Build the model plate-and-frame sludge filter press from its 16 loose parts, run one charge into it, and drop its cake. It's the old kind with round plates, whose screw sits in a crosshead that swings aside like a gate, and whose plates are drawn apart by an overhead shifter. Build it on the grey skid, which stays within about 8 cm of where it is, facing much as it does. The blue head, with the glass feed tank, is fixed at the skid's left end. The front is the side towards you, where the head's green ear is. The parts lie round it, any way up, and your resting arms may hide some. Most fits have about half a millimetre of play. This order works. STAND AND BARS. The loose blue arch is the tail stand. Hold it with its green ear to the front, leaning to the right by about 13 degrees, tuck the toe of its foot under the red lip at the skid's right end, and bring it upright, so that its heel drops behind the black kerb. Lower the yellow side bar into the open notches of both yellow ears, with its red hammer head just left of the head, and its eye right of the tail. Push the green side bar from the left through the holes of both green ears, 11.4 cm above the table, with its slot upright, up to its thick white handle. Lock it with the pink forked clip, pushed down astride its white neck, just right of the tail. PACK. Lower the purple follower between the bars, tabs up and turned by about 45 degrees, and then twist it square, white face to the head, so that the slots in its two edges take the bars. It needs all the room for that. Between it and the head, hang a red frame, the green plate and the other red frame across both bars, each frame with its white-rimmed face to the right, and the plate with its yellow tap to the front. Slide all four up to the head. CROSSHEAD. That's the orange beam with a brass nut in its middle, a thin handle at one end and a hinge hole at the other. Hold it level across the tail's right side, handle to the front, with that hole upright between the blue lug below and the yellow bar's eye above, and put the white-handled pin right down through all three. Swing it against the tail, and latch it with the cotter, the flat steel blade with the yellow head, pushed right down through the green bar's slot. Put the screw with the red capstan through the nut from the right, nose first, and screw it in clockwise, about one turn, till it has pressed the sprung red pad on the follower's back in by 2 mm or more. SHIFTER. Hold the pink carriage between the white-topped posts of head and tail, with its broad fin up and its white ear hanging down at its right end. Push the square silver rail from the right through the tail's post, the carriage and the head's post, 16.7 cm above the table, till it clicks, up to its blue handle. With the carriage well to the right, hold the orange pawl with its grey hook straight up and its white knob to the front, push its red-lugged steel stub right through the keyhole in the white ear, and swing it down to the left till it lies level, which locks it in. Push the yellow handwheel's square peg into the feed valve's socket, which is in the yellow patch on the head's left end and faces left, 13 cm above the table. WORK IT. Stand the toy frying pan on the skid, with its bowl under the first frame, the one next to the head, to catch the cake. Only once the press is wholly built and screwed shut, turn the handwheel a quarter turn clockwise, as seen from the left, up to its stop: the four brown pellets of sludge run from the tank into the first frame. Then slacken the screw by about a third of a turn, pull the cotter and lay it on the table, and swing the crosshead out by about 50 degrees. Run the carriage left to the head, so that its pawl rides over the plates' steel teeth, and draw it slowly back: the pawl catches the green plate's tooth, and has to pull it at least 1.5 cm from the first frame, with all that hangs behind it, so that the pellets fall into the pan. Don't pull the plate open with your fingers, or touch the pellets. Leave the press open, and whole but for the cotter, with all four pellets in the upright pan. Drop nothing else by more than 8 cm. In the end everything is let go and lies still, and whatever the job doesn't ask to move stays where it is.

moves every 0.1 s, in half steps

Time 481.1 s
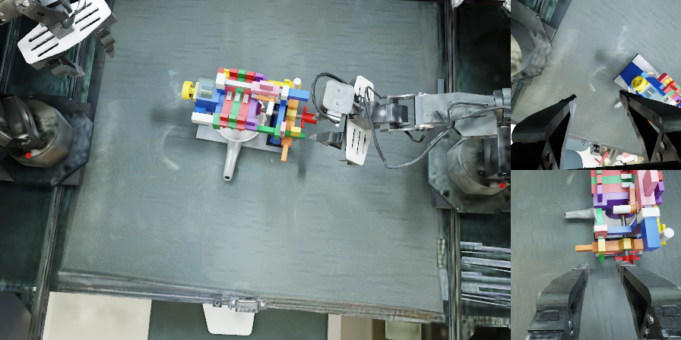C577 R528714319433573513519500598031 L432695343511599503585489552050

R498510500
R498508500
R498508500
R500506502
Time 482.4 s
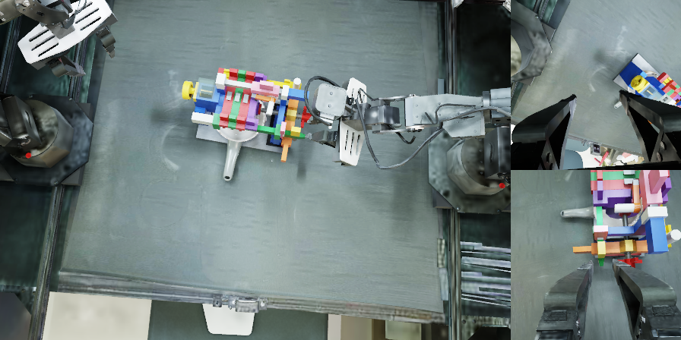C577 R525719320434574513518499598022 L432695343511599504585488552050

R479518506
R478510504
R480506503
R480502503
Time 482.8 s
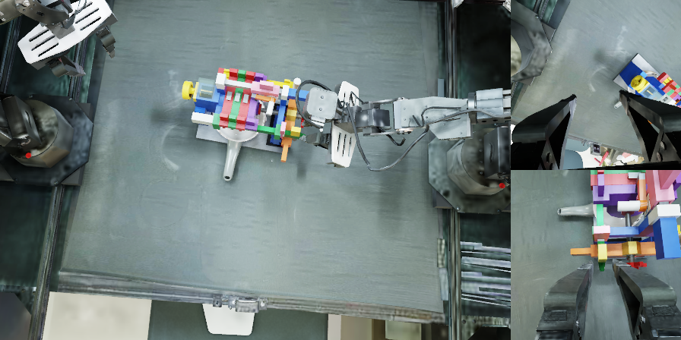C577 R524723320435575513518499598022 L432695343511599504585488552050

R480498503
R480498503
R479498506
R483494505
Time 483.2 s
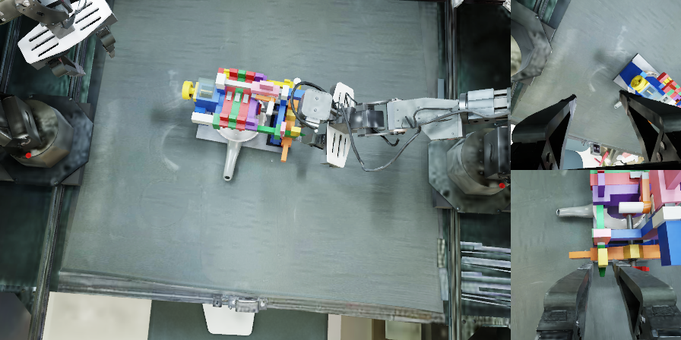C577 R522725321435575513518499598022 L432695343511599504585488552050

R486490502
R490486500
R490486500
R490486502
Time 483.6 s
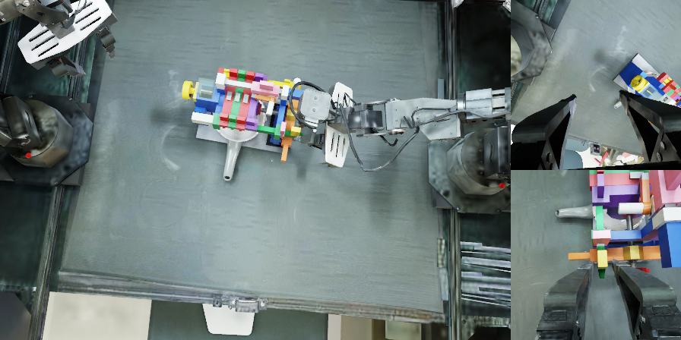C577 R521725321435575513518499598022 L432695343511599504585488552050

R490486500
R492488499
R496492499
hold
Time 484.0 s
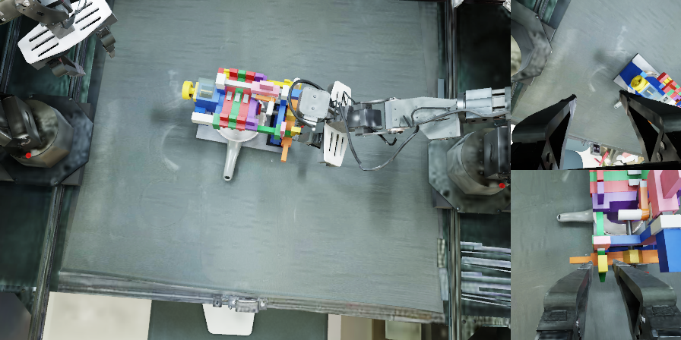C577 R520724321434574513519499598022 L432695343511599504585488552050

hold
hold
hold
R500498500500500502478
R502500500500500502478
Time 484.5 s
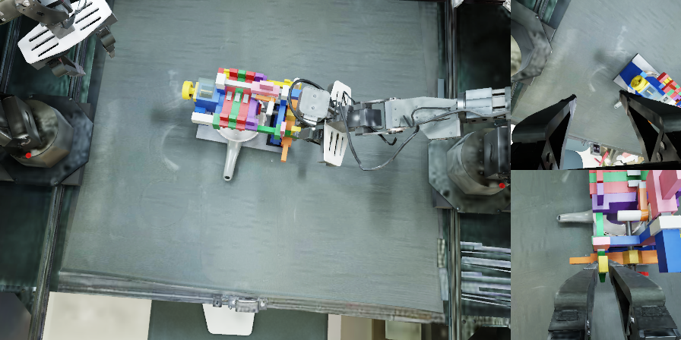C577 R520724321434574513519499598009 L432695343511599504585488552050

R500500500500500502490
R502500500500500500491
R502500500500500500491
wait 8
R500498500
R498492500
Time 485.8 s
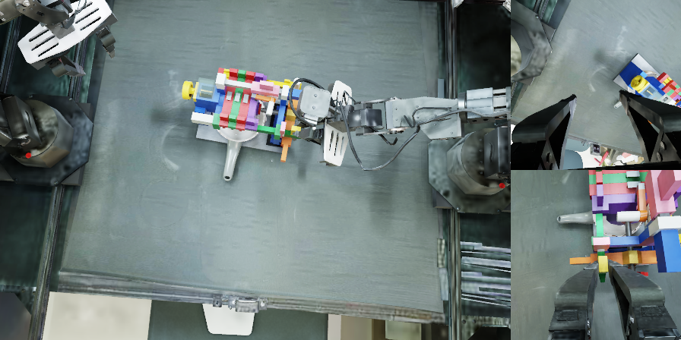C577 R520723321434574513519500598009 L432695343511599504585488552050

R498486500
R498482500
R496480501
R498478500
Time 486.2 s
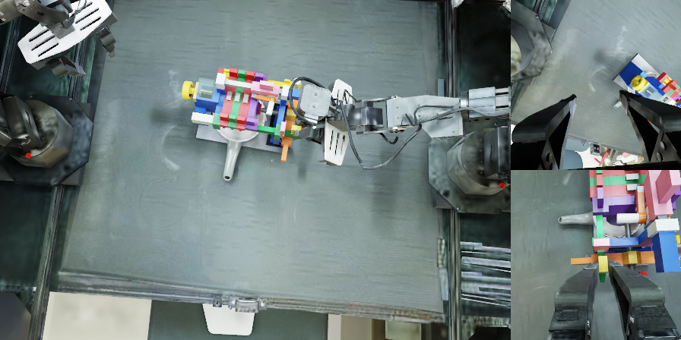C577 R520721321434574513519500598009 L432695343511599504585488552050

R496476501
R498478500
R498480500
R498480500
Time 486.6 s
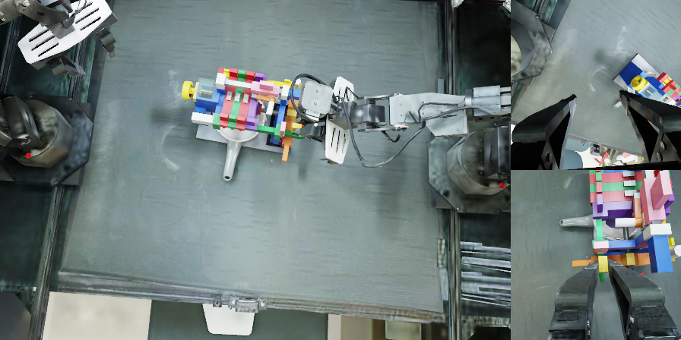C577 R520718321434574513519500598009 L432695343511599504585488552050

R496482501
R496482501
R498480500
R498482500
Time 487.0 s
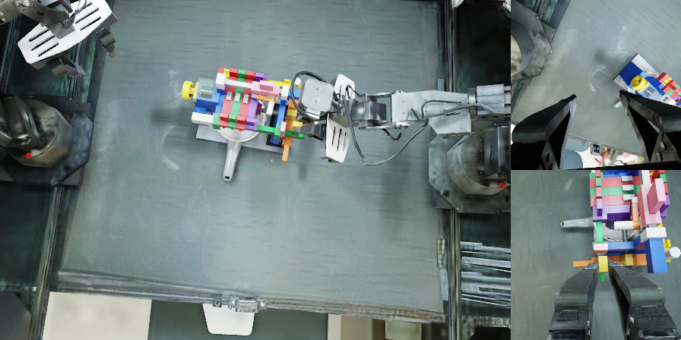C577 R520716321434574514520500598009 L432695343511599504585488552050

R498482500
R496480501
R496480501
R496480499
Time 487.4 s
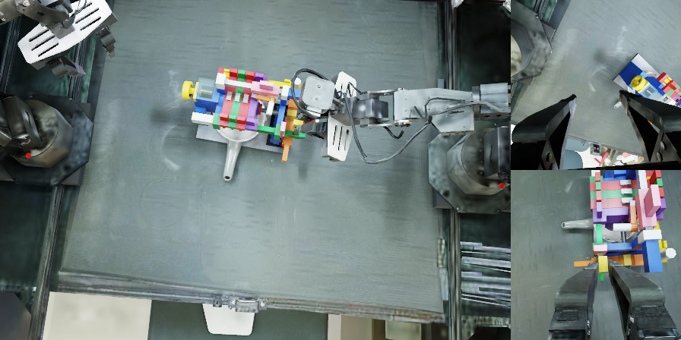C577 R520714321434574514520500598009 L432695343511599504585488552050

R496480501
R496482501
R494478501
R494478501
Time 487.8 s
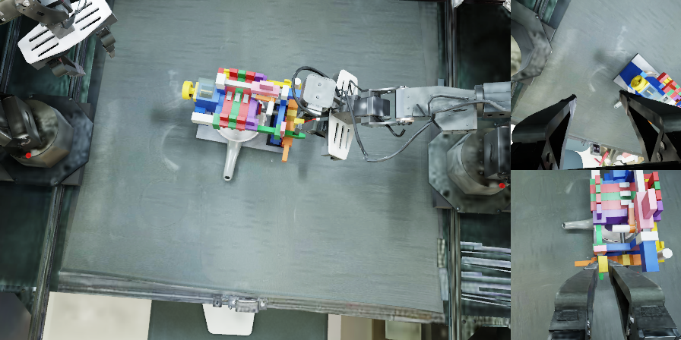C577 R520712321434574514520500598009 L432695343511599504585488552050

R494478501
R494484501
R494488501
R494490501
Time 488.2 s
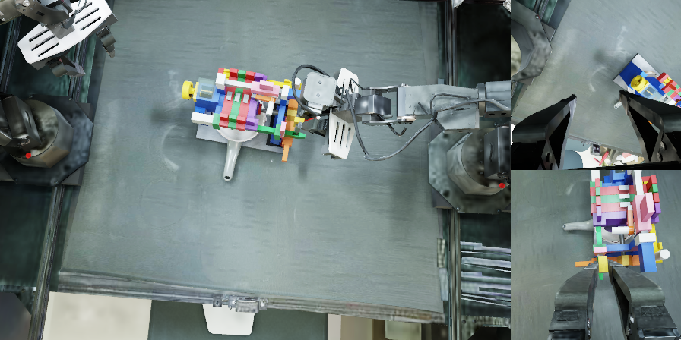C577 R520710321434574514520500598009 L432695343511599504585488552050

R494490501
R494490501
R494490501
R496494501
hold
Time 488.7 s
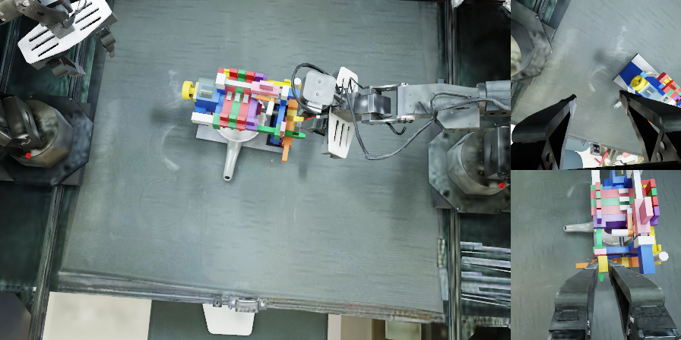C577 R520709321434574514520499598009 L432695343511599504585488552050

hold
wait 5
R498478500
R496456501
R503430495513490496491
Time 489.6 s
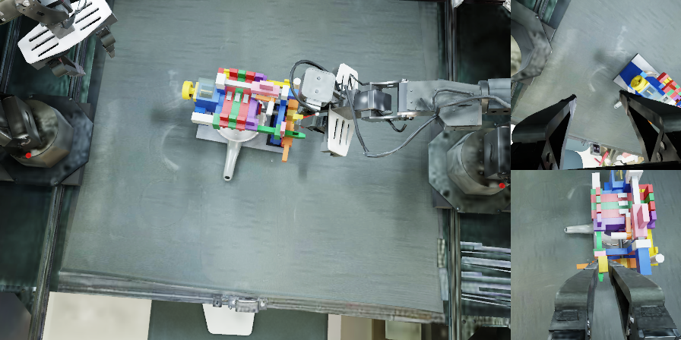C577 R520705321435574514519498598009 L432695343511599504585488552050

R515414491525478490491
R528428485541462481491
R536444482553452475491
R540466487558450472491
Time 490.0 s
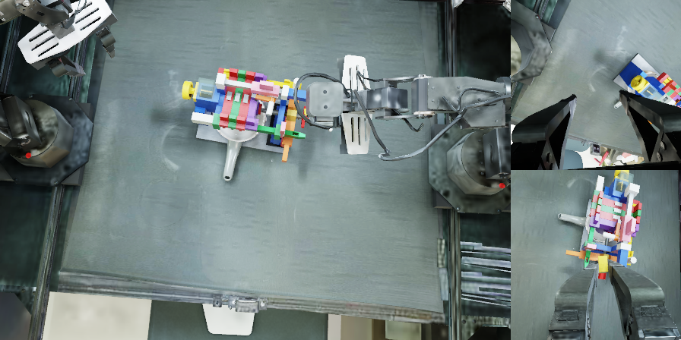C577 R524694320440578520494471595009 L432695343511599504585488552050

R543476493560448470491
R549508500558452460491
R554540505555456452491
R566584509545464442491
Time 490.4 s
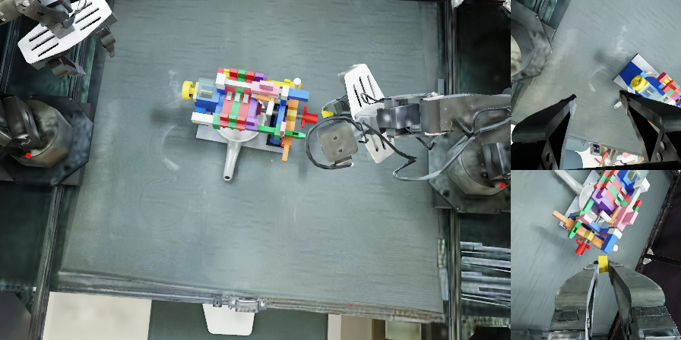C577 R533696320452582532458447573009 L432695343511599504585488552050

R579622513537472431491
R590638518529482430491
R596638519521488434491
R605632519516494437491
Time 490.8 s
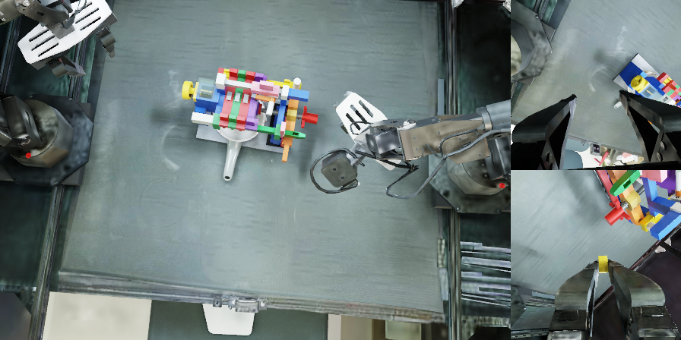C577 R547717323482589542431458559009 L432695343511599504585488552050

R613626520514498437491
R625616520512498437491
R633606521512498437491
R629588521511498441491
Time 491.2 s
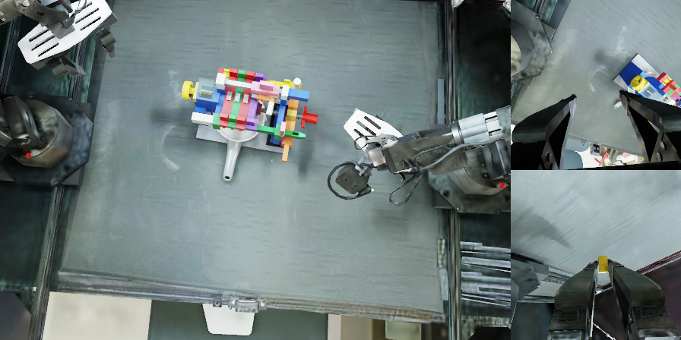C577 R565737326513587548420481557009 L432695343511599504585488552050

R623574520509498446491
R604562517509498456491
R589554514508498464491
R560548510506498477491
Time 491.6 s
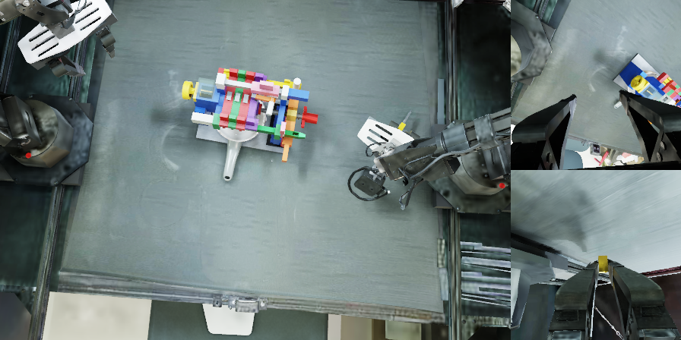C577 R579746328531580551417496556009 L432695343511599504585488552050

R542546507504500485491
R529530505503500491491
R525514504503500493491
R523504504503500493491
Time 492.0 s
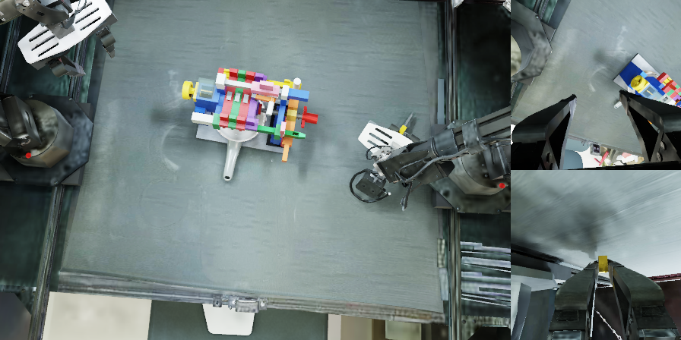C577 R582752329533579551417498556009 L432695343511599504585488552050

R521502503503500493491
R521502505503498493491
R521502503501500494491
R517500503
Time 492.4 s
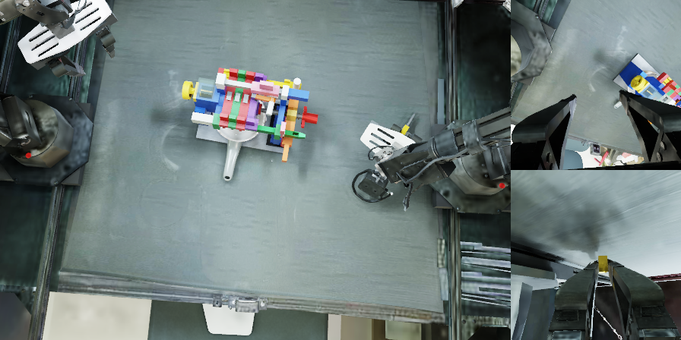C577 R583752329534578552417500556009 L432695343511599504585488552050

R509500503
R506500501
R504500501
hold
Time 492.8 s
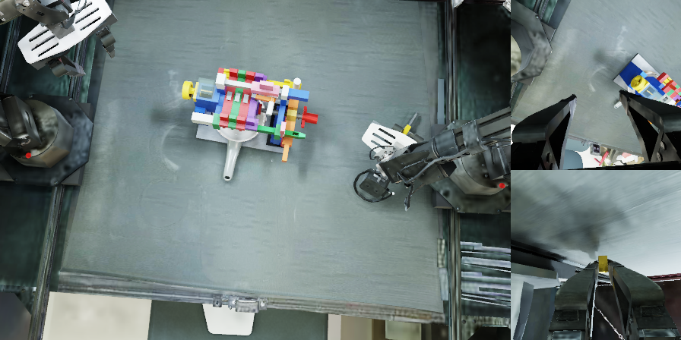C577 R584752329535578552417500556009 L432695343511599504585488552050

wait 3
R500506500
R498512500
R498512500
R498512500
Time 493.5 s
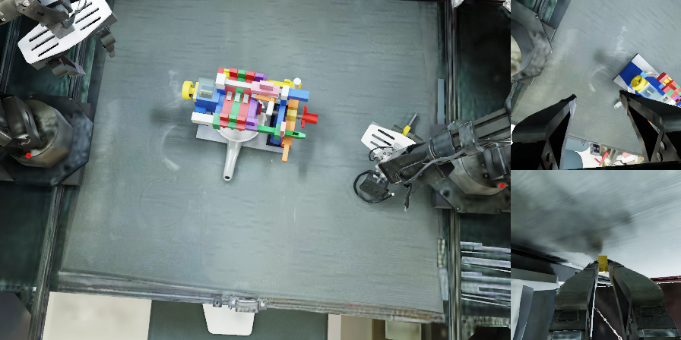C577 R584754329536578552417501555009 L432695343511599504585488552050

R500512500
R498512500
R498510500
R498508502
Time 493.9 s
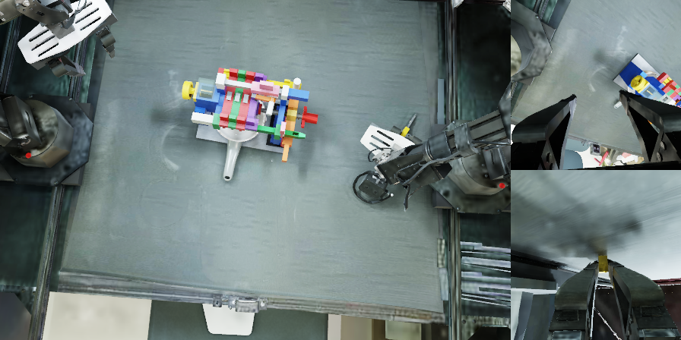C577 R584755329536578552417501556009 L432695343511599504585488552050

R498506500
R498504500
R500504500
R500500500
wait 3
R500500500500500500515
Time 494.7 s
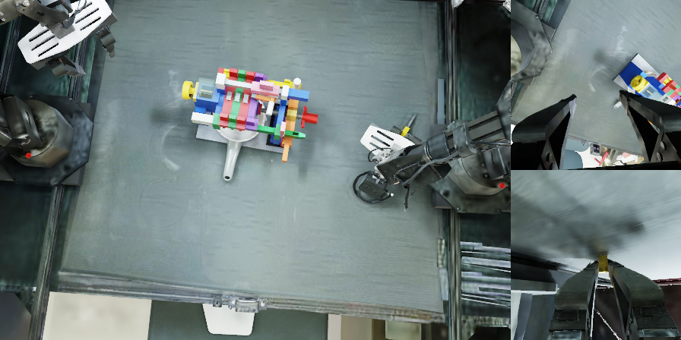C577 R584756329536577552417501555009 L432695343511599504585488552050

R500500500500500500515
R500500500500500500512
hold
hold
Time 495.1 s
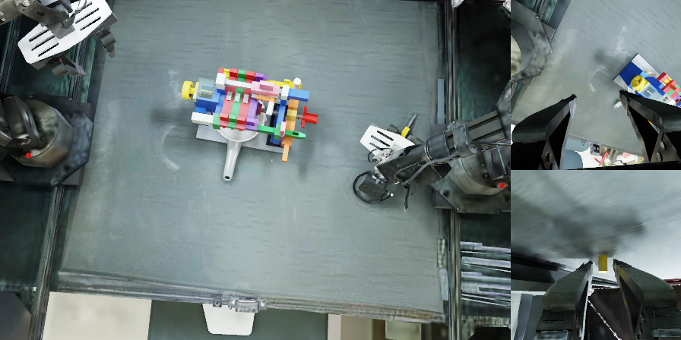C577 R584756329536578552417501555023 L432695343511599504585488552050

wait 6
R492484489
R486468476
R463446460
R447432448496496503500
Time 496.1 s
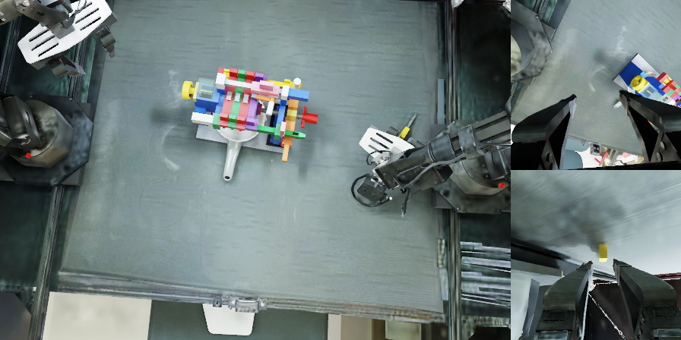C577 R582750325537577552417502556023 L432695343511599504585488552050

R414436443489490506500
R385446444483486507500
R366452449479484508500
R360456452477480508500
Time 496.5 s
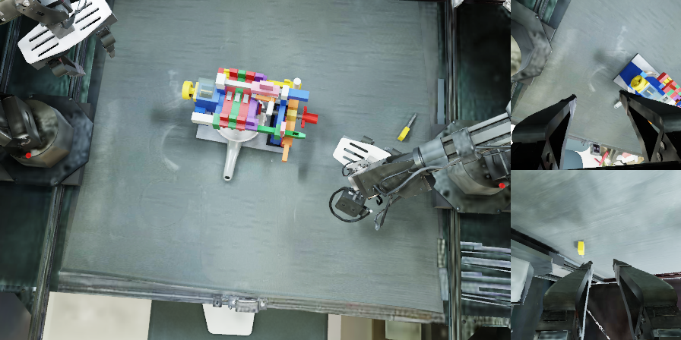C577 R563740316530583547412505548023 L432695343511599504585488552050

R359456458477480508500
R360454464477480510500
R359450471478478512500
R360446473478478514500
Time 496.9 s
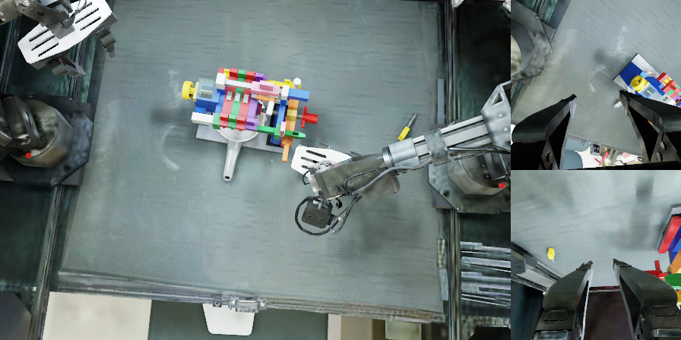C577 R540733310521589540406507534023 L432695343511599504585488552050

R369448479480478515500
R380450483482478515500
R399466490486480512500
R413478498488484512500
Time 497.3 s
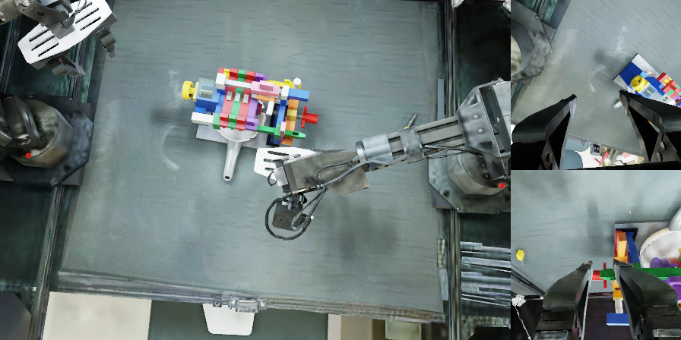C577 R521727308511594533402504520023 L432695343511599504585488552050

R444498503491490510500
R469512507495496509500
R485508505497498507500
R490500502
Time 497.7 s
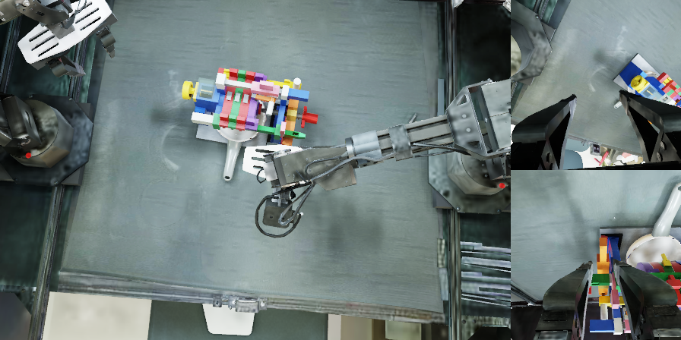C577 R516729309507595531402502517023 L432695343511599504585488552050

R494496501
R496494499
R496494501
R498496500
R496494501
R496496501
R498494500
R498494498
R498496498
R498496500
R498494498
R498496498
R498496500
R498496500
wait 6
R501510504
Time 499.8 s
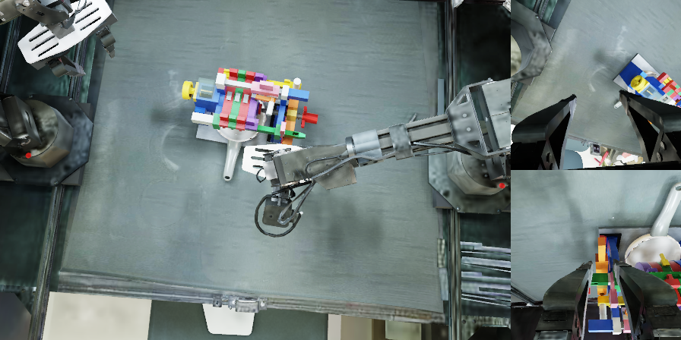C577 R516729309506595531401501517023 L432695343511599504585488552050

R501520508
R504532512
R510540513
R512540512
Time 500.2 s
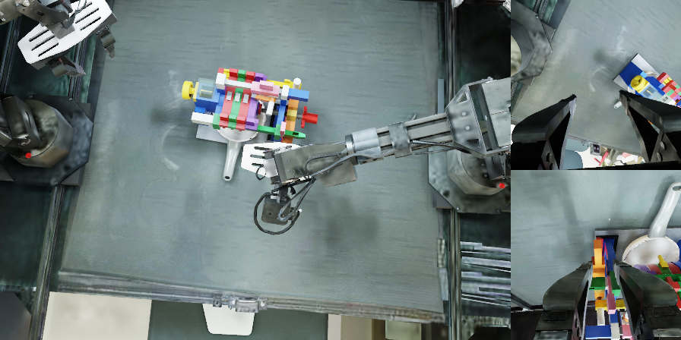C577 R515731310504595530401499517023 L432695343511599504585488552050

R512538510501502494500
R511538508501502494500
R511536508501502494500
R511534508503500493500
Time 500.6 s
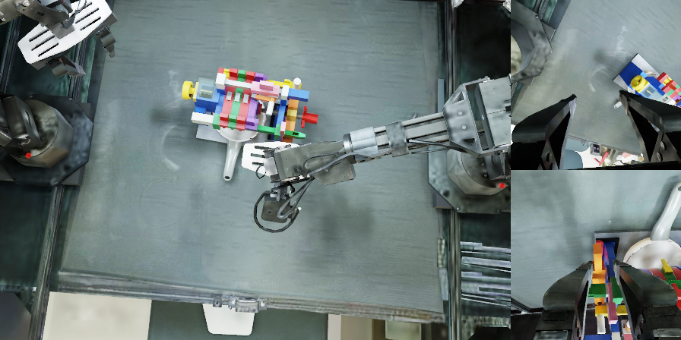C577 R515734312504595530401498517023 L432695343511599504585488552050

R511534508503500493500
R513536508501502494500
R513530506501502494500
R513524506501502494500
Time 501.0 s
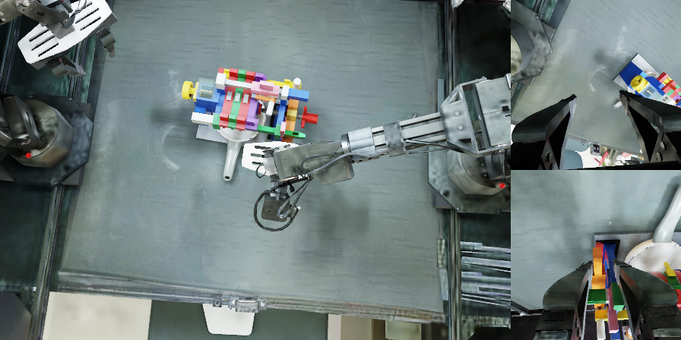C577 R515736312504595530401499517023 L432695343511599504585488552050

R511520502
R512520502501502494500
R512520502501502494500
R512520502501502494500
R509514503
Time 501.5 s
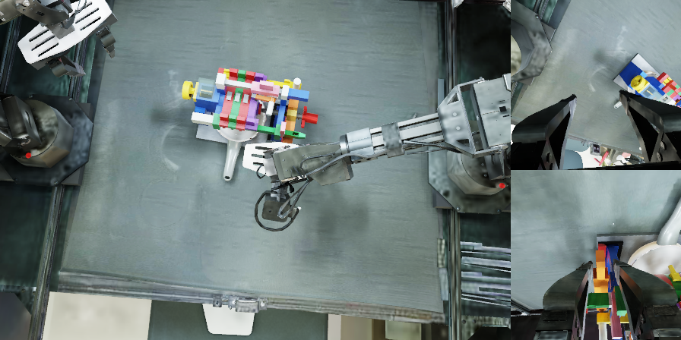C577 R516738313506595530401500517023 L432695343511599504585488552050

R506510501
R502506502
hold
hold
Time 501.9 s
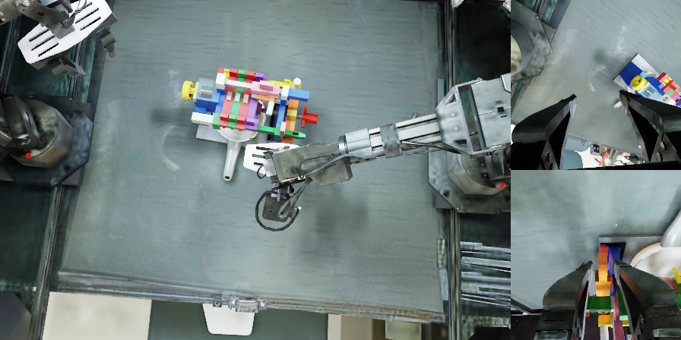C577 R517739313507595531402501518023 L432695343511599504585488552050

hold
hold
R500500500500498500477
R500498500500498500477
R500498500500500500489
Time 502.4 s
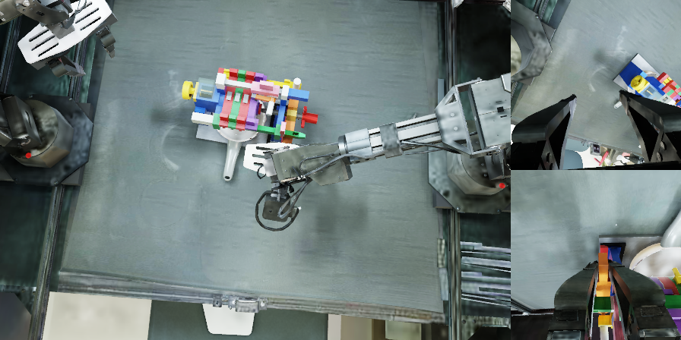C577 R517739313507595531402501518010 L432695343511599504585488552050

R500498500500500500491
R500498500500500500491
R500498500500500500491
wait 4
R506500499500494500491
R512500498500490500491
R526500500500480500491
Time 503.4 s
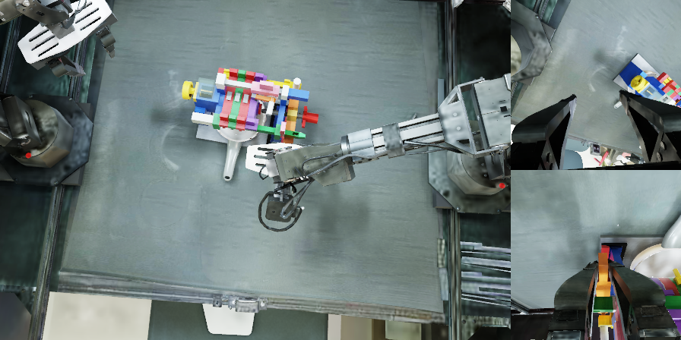C577 R518739313506595531401501514010 L432695343511599504585488552050

R534500498500472500491
R540500499500468500491
R541500501500468500491
R541502503502468500491
